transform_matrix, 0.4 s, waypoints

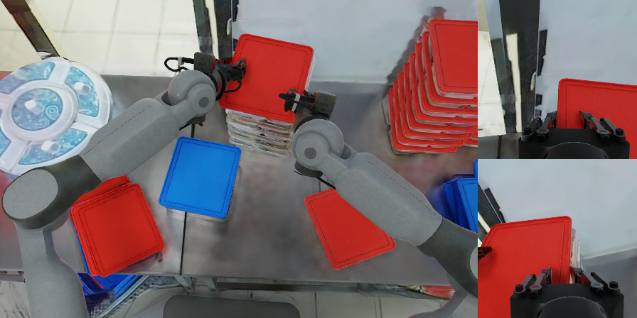R 709 -143 374, 79 7 -61, -6 -98 -18, 31. L 795 18 372, 79 -25 -56, -20 -97 16, 36. Camera 117 -35 1261, 41 3 -91, 7 -100 0
right matrix: 0.608 -0.057 0.792 0.709 -0.179 -0.982 0.067 -0.143 0.774 -0.183 -0.607 0.374; gripper: 0.031
left matrix: 0.580 -0.196 0.791 0.795 0.019 -0.967 -0.253 0.018 0.815 0.162 -0.557 0.372; gripper: 0.036

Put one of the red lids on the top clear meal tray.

right matrix: 0.607 -0.063 0.792 0.713 -0.183 -0.981 0.061 -0.145 0.774 -0.182 -0.607 0.356
left matrix: 0.583 -0.228 0.779 0.800 0.001 -0.960 -0.281 -0.001 0.812 0.165 -0.560 0.354; gripper: 0.035
